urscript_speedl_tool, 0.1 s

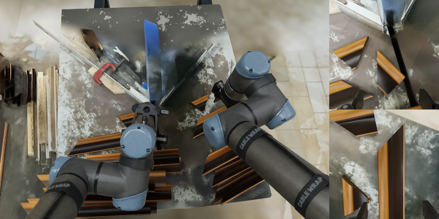R 248 847 336, 0 100 0, 48 0 -88, 76. L -20 846 237, 4 95 31, 99 0 -13, 78. Camera 939, 5 93 37, 100 -5 0

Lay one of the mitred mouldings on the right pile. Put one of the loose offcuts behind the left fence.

speedl(in_tool([0.000, 0.003, 0.011, -0.01, -0.01, 0.03]), a=5) # right
rq_move(33) # right
speedl(in_tool([0.000, -0.005, 0.001, 0.00, 0.00, 0.00]), a=5) # left
rq_move(30) # left
